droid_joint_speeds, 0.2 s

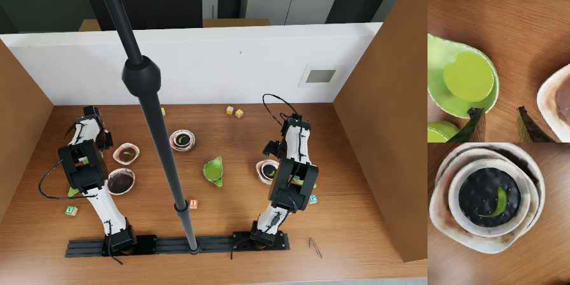R joints -20 96 77 -70 0 19, 282 -352 144, 1 0 -100, -63 -77 0, 100. L joints 19 117 91 -51 -12 2, 405 426 91, 13 27 -95, 33 -92 -21, 24. Camera -175 -49 995, 55 -4 -83, -4 -100 2

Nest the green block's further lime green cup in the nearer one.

[0.00, 0.00, 0.00, 0.00, 0.00, 0.00, 0.00, 0.00, 0.00, -0.01, 0.01, 0.00, 0.00, 0.76]
